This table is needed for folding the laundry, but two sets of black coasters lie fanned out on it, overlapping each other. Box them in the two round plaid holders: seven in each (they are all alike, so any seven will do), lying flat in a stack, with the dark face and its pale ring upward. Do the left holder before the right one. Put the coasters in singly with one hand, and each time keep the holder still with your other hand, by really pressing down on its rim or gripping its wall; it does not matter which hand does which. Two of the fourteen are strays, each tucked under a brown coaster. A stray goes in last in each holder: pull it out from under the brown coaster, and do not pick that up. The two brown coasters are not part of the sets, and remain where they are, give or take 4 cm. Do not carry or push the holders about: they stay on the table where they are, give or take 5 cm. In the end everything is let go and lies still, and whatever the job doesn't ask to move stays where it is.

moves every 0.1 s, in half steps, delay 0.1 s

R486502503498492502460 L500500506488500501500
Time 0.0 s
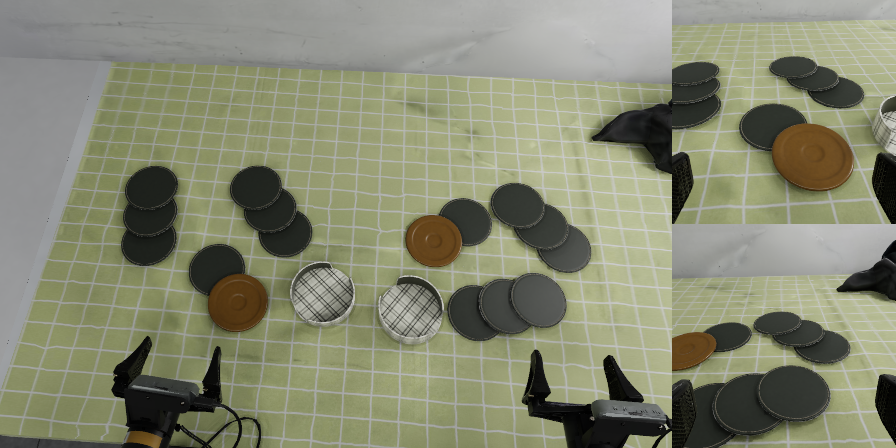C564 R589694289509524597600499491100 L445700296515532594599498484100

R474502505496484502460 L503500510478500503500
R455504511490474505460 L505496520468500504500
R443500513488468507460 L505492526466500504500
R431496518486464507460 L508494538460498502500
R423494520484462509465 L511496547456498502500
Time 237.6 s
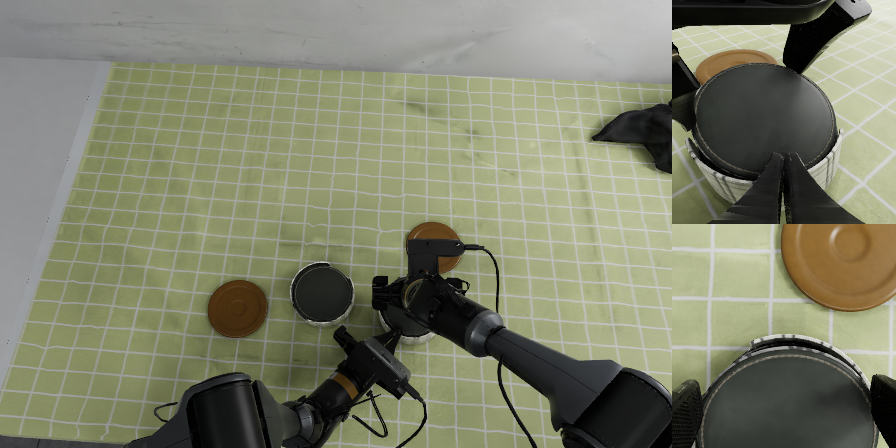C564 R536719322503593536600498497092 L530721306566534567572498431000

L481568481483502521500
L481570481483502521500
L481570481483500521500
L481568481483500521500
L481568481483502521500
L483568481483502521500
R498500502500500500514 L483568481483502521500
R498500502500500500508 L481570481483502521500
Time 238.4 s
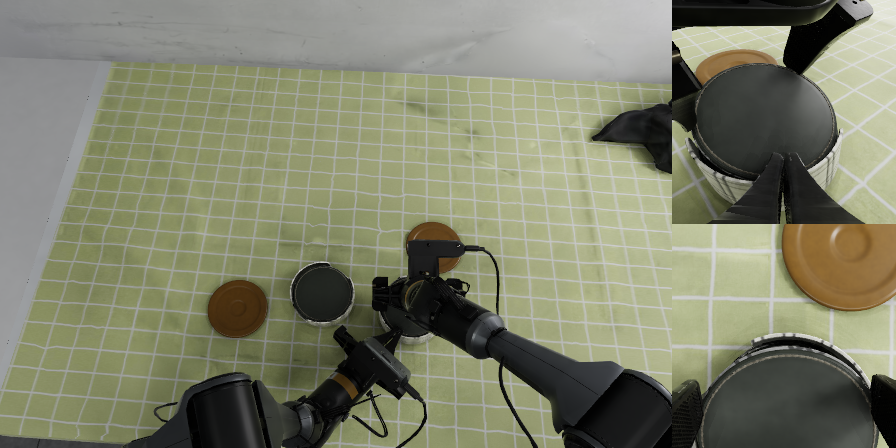C564 R536719322503593537600498497092 L530721306566534567572498431000

R498500502500500500505 L481568481483502521500
L481568481483502521500
L481570481483500521500
L481568481483502521500
R504480500502498500500 L481568481483502521500
R508460500504496500500 L483568481483502521500
R524444495510486499500 L481568481483502521500
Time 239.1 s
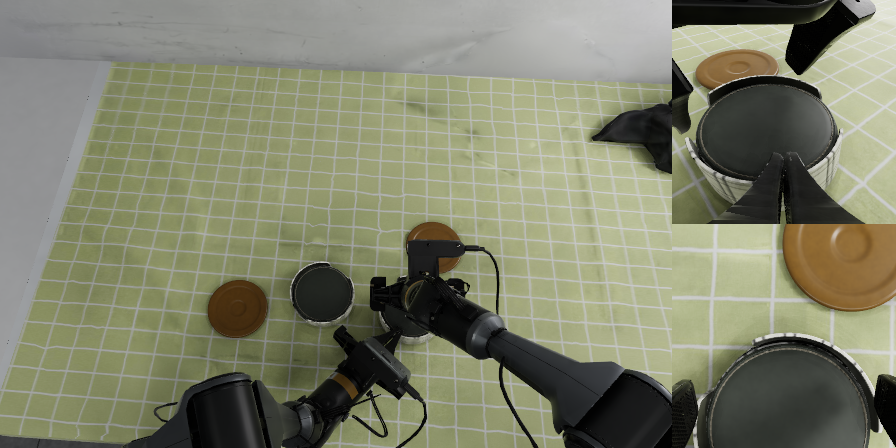C564 R536718322502593537600499497098 L530721306566534567572498431000

R539438490516478499500 L481568481483502521500
R553446483520470499500 L481568481483500521500
R557456485524466501500 L481568481483502521500
R551464487524466503500 L481568481483502521500
R542472492520470503500 L483568481483502521500
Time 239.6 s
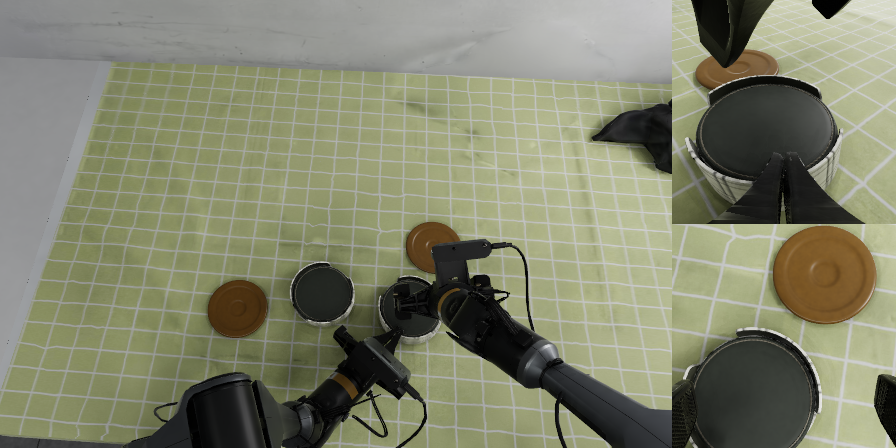C564 R544707319494588548599500514098 L530721306566534567572498431000

R534478494516476503500 L481568481483502521500
R524484495512482503500 L481568481483502521500
R520488495510486503500 L481568481483500521500
R518490495510488503500 L481568481483500521500
R518490495508488502500 L481568481483502521500
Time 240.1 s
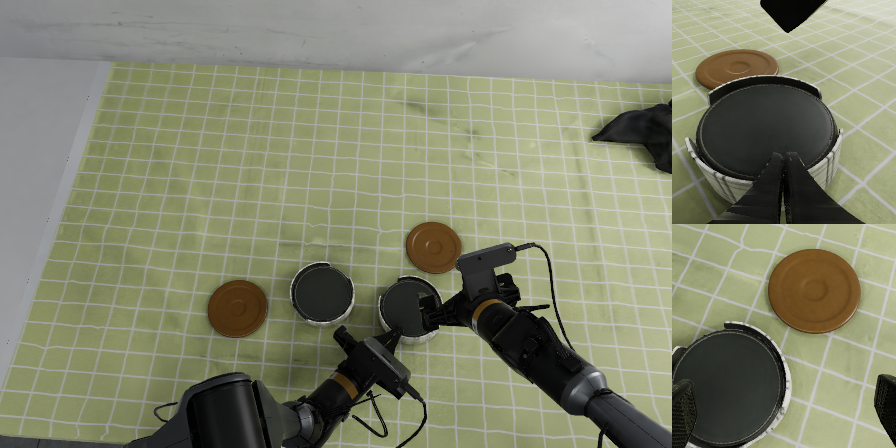C564 R550704317484583554596500528098 L530721306566534567572498431000

R516490497508490504500 L483568481483502521500
R516490497508490504500 L483568481483502521500
R514490497508492504500 L481568481483502521500
R508492500506494502500 L481568481483502521500
R504494500 L481568481483500521500
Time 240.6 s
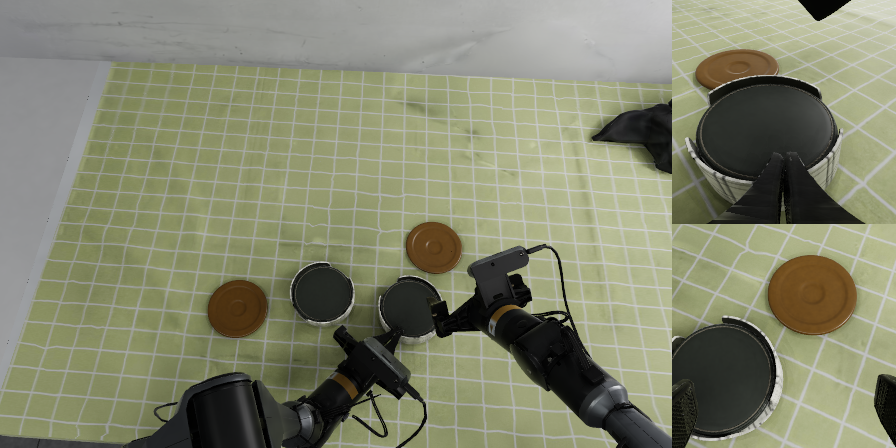C564 R553703316479580556594500535098 L530721306566534567572498431000

R504496502 L481568481483500521500
R504496502 L481568481483502521500
R504496502 L483568481483502521500
R502496502 L483568481483502521500
R502496502 L481568481483502521500
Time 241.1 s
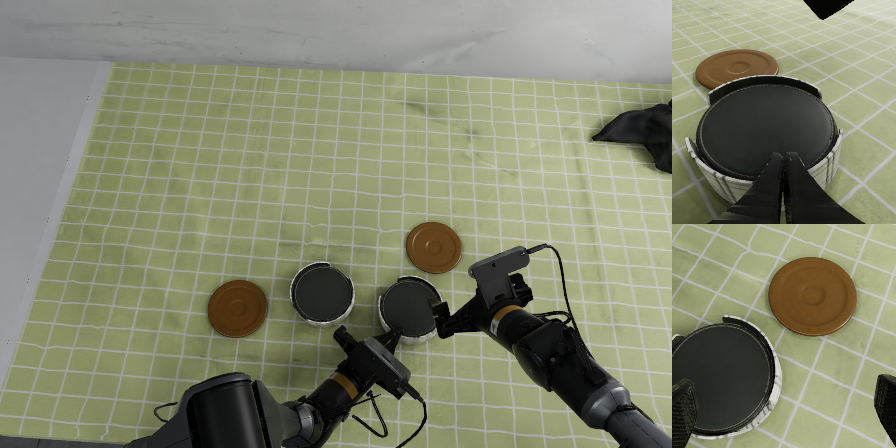C564 R553702316478580557593499536098 L530721306566534567572498431000

R502496502 L481568481483502521500
R502496502 L481568481483500521500
R502496502 L481568481483502521500
R502496502 L481568481483502521500
R502496502 L483568481483502521500
R502496502 L481568481483502521500
R502496502 L481568481483502521500
R502496500 L481568481483500521500
R502498500 L481568481483500521500
L481568481483502521500
L483568481483502521500
L483568481483502521500
L481568481483502521500
L481568481483502521500
L481568481483500521500
L481568481483502521500
L481568481483502521500
L483548481483502521500
L481528483483500521500
L477498479485502521500
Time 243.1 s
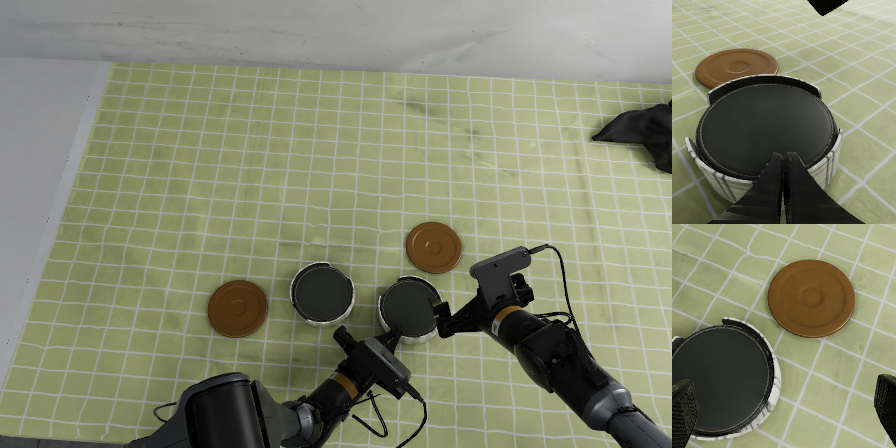C564 R553702316478579557593499536098 L530721306566536567572498430000

L477464479487502517500
L465434474493500510540
L458410470496500504540
L444420463498500504540
L436436458498500504540
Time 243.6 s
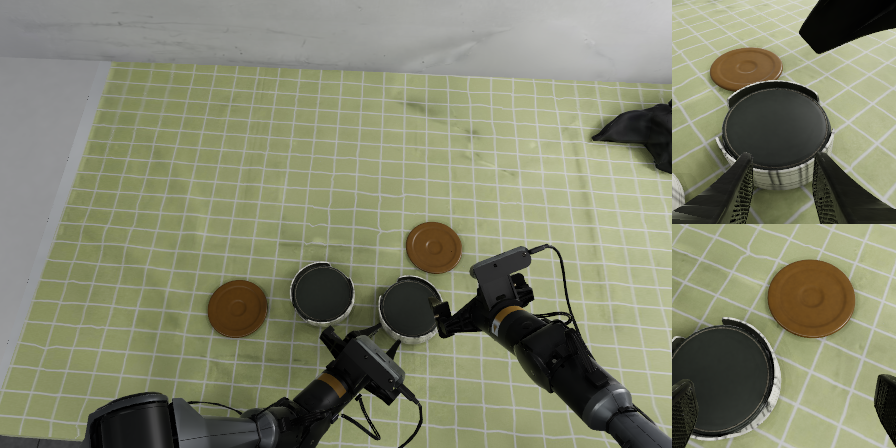C564 R553702316478579557593499536098 L523709301563544564572499430039

L450466465498500504540
L467486476496500504538
L481496483496502502522
L487496485498502502508
L489496487
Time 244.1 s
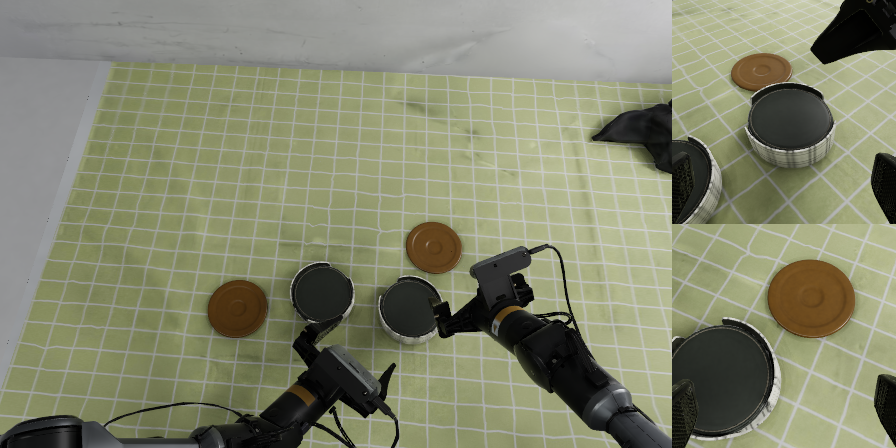C564 R553702316478579557593499536098 L515701297562544565572500431099

L489496487
L491498490
L498500492
L502502492
L502504492
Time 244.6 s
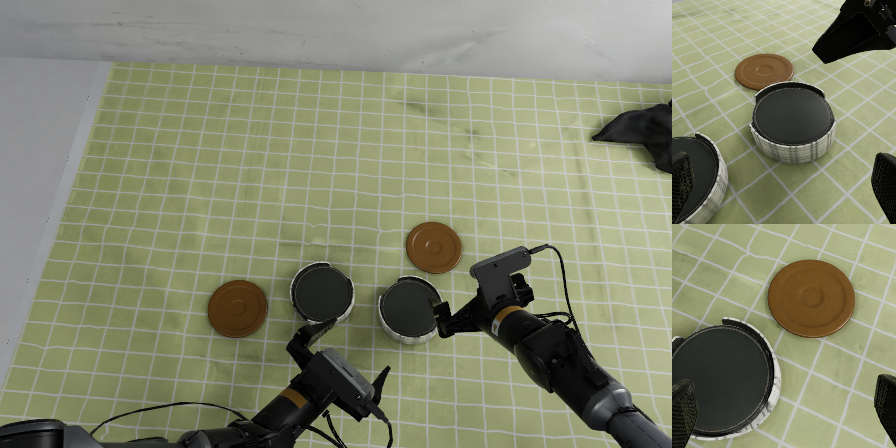C564 R553702316478579557593500536098 L513700295562544565572500431099

L502504494
L502504496
L502504496
L502504496
L504504496
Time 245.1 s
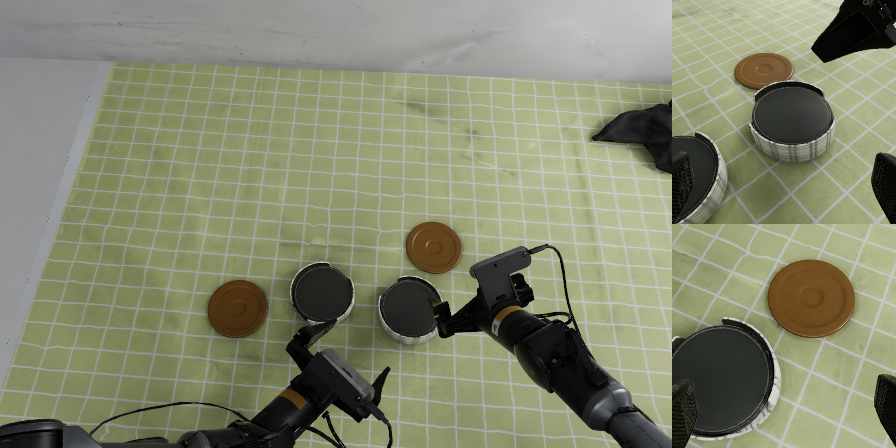C564 R553702316478579557593500536098 L512700295562544565572500431099

L504504496
L502504496
L502504496
L502504496
L504502496
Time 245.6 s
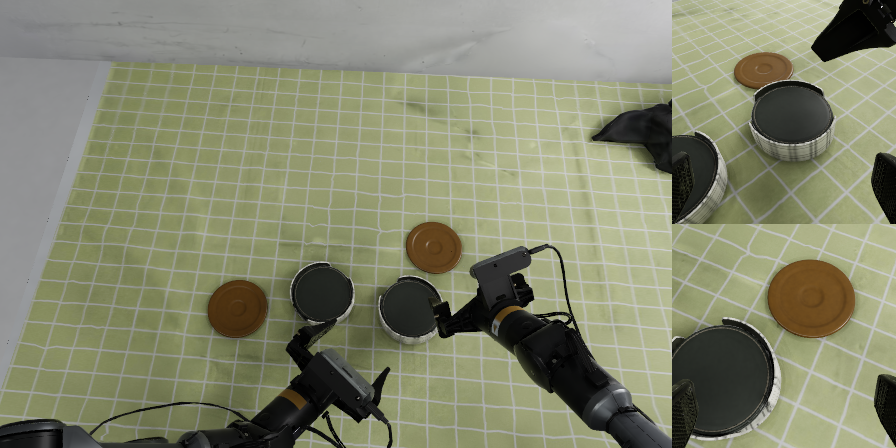C564 R553702316478579557593500536098 L512700295562545564572500431099

L504502496
L502502496
L502502496
L502502496
L502502496
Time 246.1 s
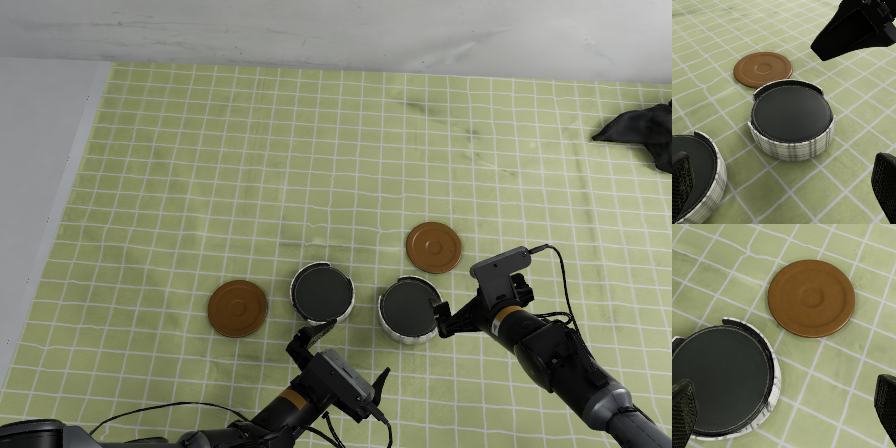C564 R553702316478579557593500536098 L512700295562545564572500430099

L502502498
hold
hold
hold
hold
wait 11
done
